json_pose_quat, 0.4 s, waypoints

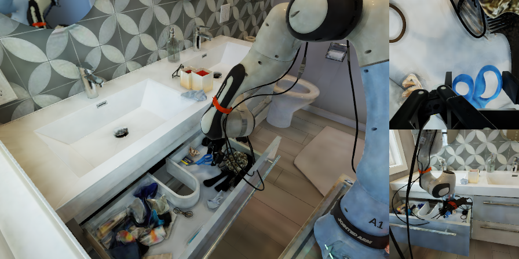R 510 9 -204, 10 16 -98, -89 45 -1, 60. Camera 61 494 517, 58 -50 -64, -65 -76 0
{"arm": {"position": [0.510, 0.009, -0.204], "rotation": [0.081, -0.521, 0.849, 0.041], "gripper": 0.060}}

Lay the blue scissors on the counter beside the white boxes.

{"arm": {"position": [0.501, 0.007, -0.194], "rotation": [0.075, -0.517, 0.852, 0.047], "gripper": 0.020}}
